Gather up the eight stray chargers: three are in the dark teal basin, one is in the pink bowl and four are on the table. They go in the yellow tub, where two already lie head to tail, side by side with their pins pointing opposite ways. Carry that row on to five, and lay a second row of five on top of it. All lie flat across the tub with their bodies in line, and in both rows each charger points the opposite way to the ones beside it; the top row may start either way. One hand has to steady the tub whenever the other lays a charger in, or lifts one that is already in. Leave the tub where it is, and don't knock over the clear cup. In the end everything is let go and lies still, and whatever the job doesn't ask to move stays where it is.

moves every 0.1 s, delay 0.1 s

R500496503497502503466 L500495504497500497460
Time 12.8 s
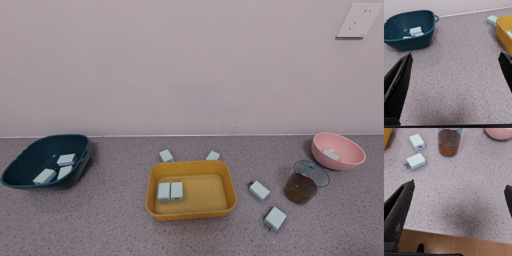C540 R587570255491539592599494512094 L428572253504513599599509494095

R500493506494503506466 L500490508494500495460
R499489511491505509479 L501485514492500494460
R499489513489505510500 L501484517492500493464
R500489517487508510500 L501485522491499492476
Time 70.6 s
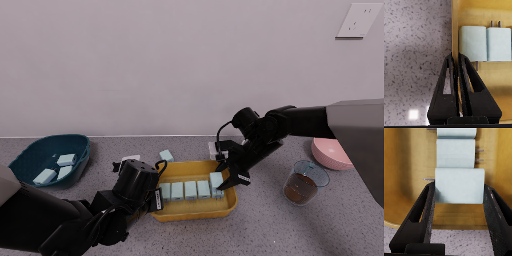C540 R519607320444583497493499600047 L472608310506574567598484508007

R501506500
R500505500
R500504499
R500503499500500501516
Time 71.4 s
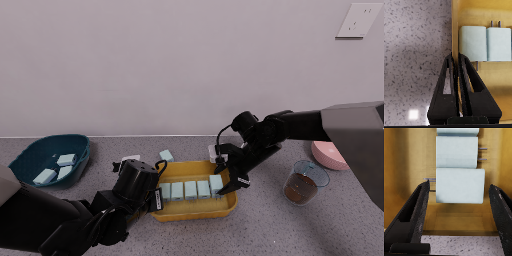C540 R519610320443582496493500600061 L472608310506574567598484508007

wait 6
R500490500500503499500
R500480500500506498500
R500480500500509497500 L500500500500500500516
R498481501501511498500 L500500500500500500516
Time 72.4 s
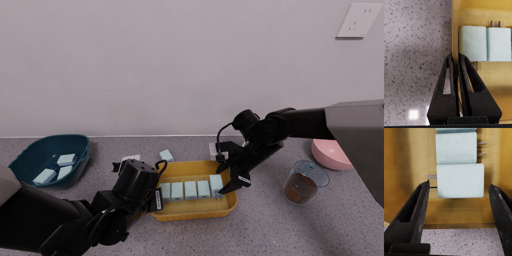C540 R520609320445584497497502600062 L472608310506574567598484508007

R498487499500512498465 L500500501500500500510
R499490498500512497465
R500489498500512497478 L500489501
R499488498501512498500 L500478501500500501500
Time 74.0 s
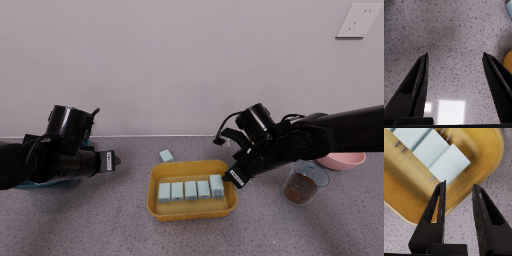C540 R524598318463587532567501574026 L443593323501578563599490511059

R503497495502512502500 L465499517499498501500
R502497495502512502500 L465500517498498501500
R502498496502512502500 L464500518498498501500
R502498495502512503500 L464500518
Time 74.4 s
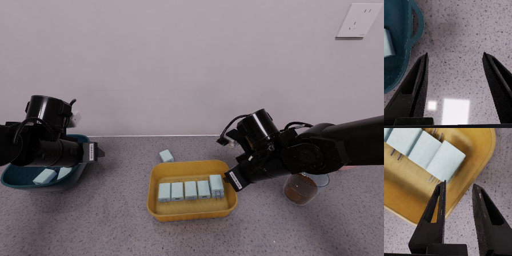C540 R525598317468586540579502561026 L429593329498580561599493512059

R502499495503512503500 L464501518499498501500
R502499496503512503500 L464502517499497502500
R502499495503511503500 L465504517
R502499496503511504500 L465505517499499501500
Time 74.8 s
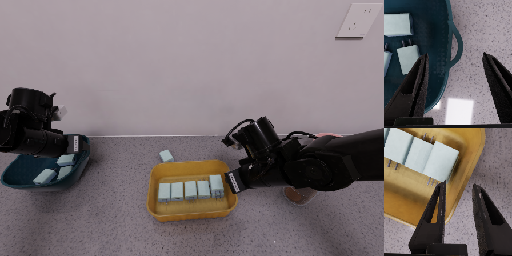C540 R527598316473583549590503543026 L414593336495581559599495515059

R501499496503512504500 L464507517498498501500
R502499496503512504500 L465508518498498501500
R501500496503511505500 L467511516499499502500
R501500497503510504500 L471512514499499502500
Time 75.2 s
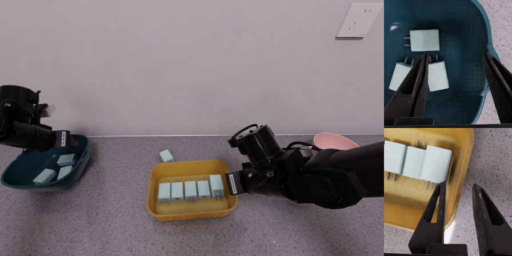C540 R528598315478579557596508527026 L401596343493582557599497516059

R500500497503506503500 L480509510
R499500497503505503500 L486509508
R500500498502507503500 L488511507500499500500
R500500498502506503500 L488511506
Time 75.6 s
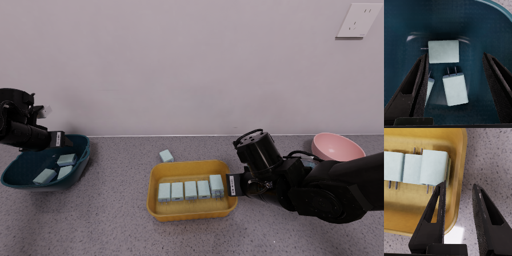C540 R529599315481576562598511516026 L393600346492583555599499517059

R499500498502504502500 L491509505499499501500
R500501498501503501500 L495507504
R499500498501503502500 L497507503
R499500499501503502500 L497508502
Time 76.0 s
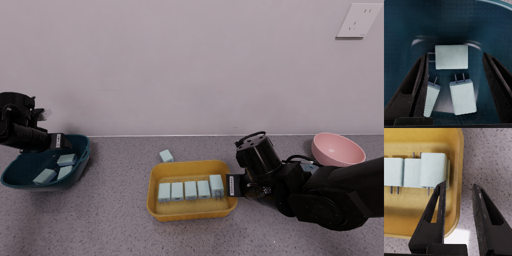C540 R529599315483574565598514511026 L391603347491583555598499518059

R499501498 L497508501
R499501499501502501500 L498508501
L498507501
L499505501
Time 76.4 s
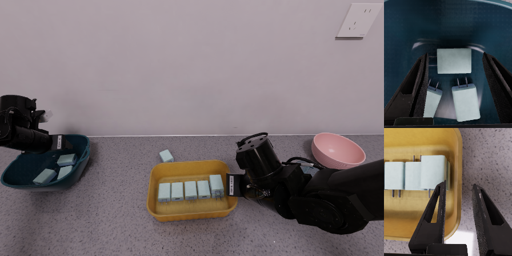C540 R529599315483573566598516508026 L390606348490583555598499518059

L499502500
hold
hold
hold
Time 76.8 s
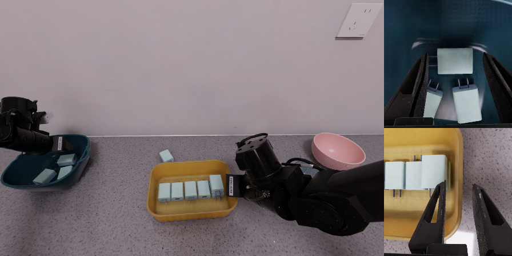C540 R529599315483573566598516508026 L390607348490583555598500518059

hold
R500502499 L500503500
R500504499 L500506499
R500506499 L501508498
R500507499500501500500 L501509498
R501507499 L501509498
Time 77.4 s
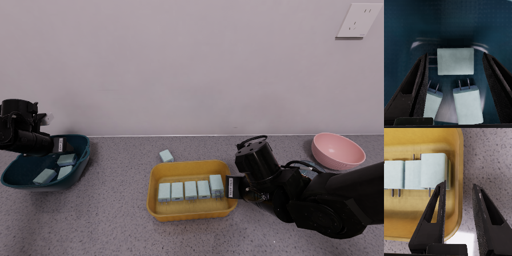C540 R529600314483573567598516507026 L390608348490583556598500518059

R500507498 L501509499
R500507499 L501509499
R500505499 L501507499
R500506499 L502507499
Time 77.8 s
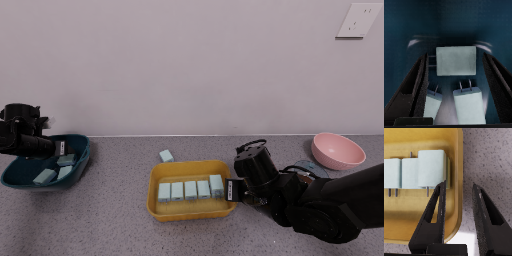C540 R529602314484573567598516507026 L390611348490583555598500518059

R500507500 L501508500
R500509500 L501509500
R501509500 L502510499
R501508500 L502509500
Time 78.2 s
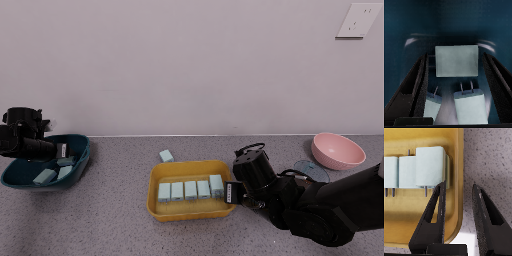C540 R528605314484573567598516507026 L390614347490583556598500518059

R501508500 L502509500
R501508500 L501508500
R501505500 L501504500
R501502500 L501502500
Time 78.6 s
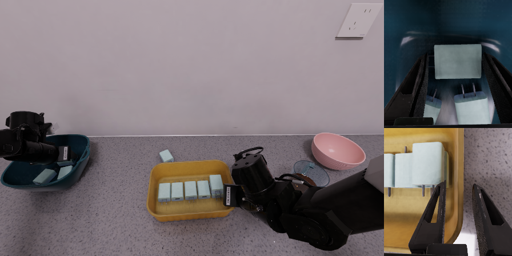C540 R528608314484573567598516507026 L390616347490583555598500518059

R500500500500500500480 L502500500499500500460
R500499500500500500480 L502500500499500500460
R501499501500500500491 L501500500500500500460
R501499501 L501501500500500500460
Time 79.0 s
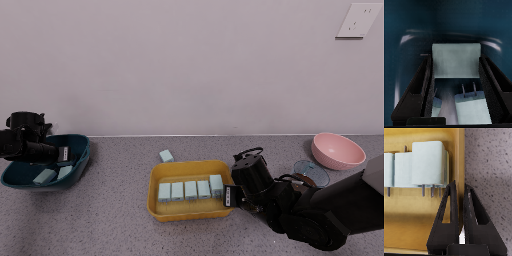C540 R528608314483573567598516507007 L390617347490583555598500518047

L501500501500500500460
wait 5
L500490499498502501490
L501479499497505501490
L503467500497509501490
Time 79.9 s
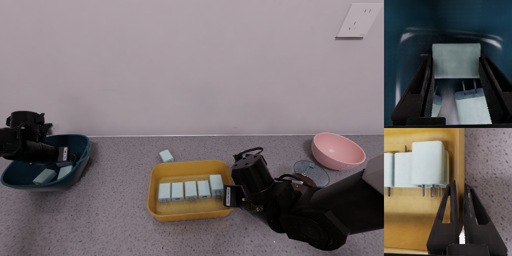C540 R528608314483573567598516507007 L390616346491585552599501516047

L505457504499511502490
L509456502499511502490
L513459500498511501490
L521465498498512500490
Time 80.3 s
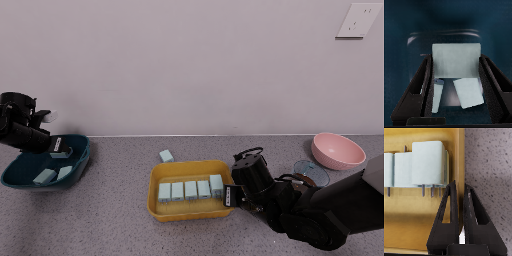C540 R528608314483573567598516507007 L392605345496587548600503503047

L528468498499512501490
L535476496498513501490
L538482495498513500490
L538489494498513500490
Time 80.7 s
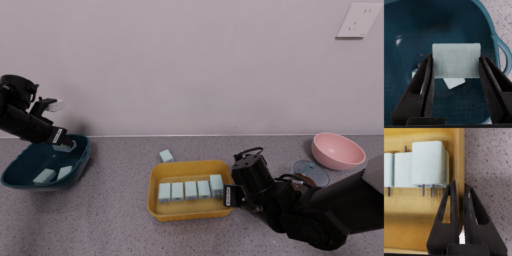C540 R528608314483573567598516507007 L403594343503590543599504485047

L539493493498513500490
L540495492498513499490
L540496491498513499490
L540497491499513499490
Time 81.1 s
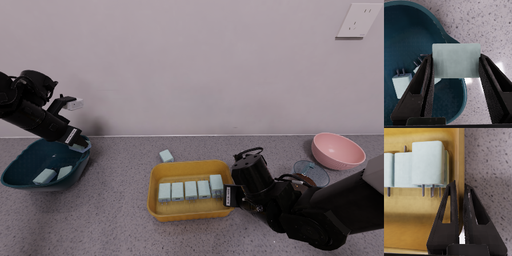C540 R528608314483573567598516507007 L417592341510591539595504468047

L541497491499514499490
L540497491499514499490
L540497491499513499490
L540497491499513499490
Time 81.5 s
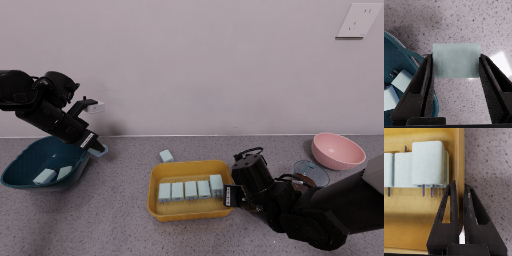C540 R528608314483573567598516507007 L430592338516592535588503453047

L541497491499514498490
L540497491500514498490
L539497491500513498490
L540497491500513498490
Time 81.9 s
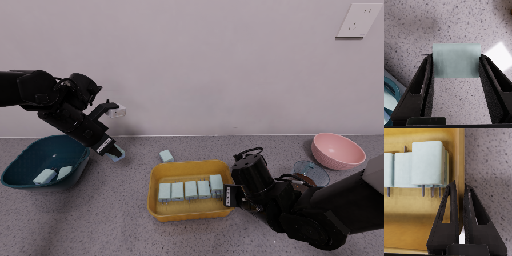C540 R528608314483573567598516507007 L446592333524593529577500437047

L540498490500513497490
L541498491500514497490
L540499491500514497490
L540499492501513497490
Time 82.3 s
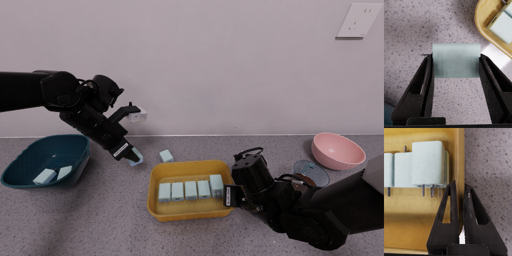C540 R528608314483573567598516507007 L459592330530592524567498426047

L539499491501513497490
L540499491501513497490
L540500491502513496490
L540501491502513496490
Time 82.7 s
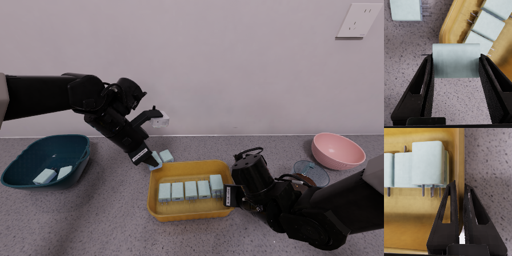C540 R528608314483573567598516507007 L476593326538591518551496414047

L539501491502513496490
L540502491502513496490
L540503491502513496490
L539505490502513495490
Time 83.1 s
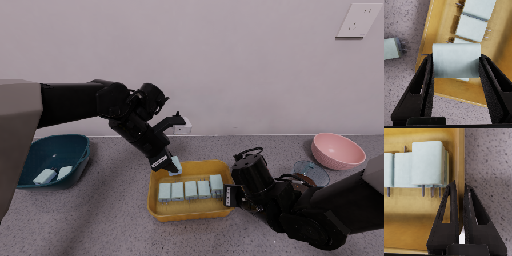C540 R528608314483573567598516507007 L490594323544589513535496406047

L536506491503512495490
L523503495502507497490
L520504495502507497490
L520505496502509496490
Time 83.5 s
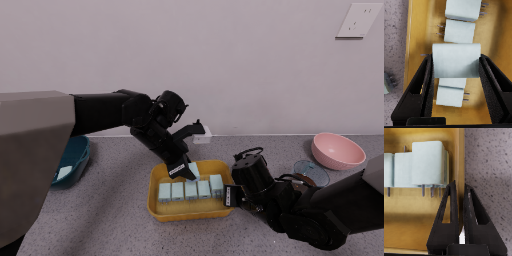C540 R528608314483573567598516507007 L501597320549587509522497402047

L519505495502508496490
L513508497501506498490
L509508498502505498490
L508507498501504498490
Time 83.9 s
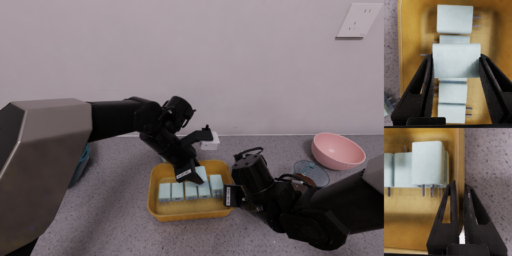C540 R528608314483573567598516507007 L506600319553585506513499401047

L507506497501503498490
L505503498
L502503498
L501503500
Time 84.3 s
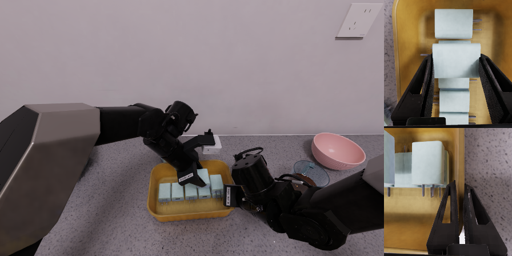C540 R528608314483573567598516507007 L508603319554584505510500400047

L500505500
L500503501
hold
hold
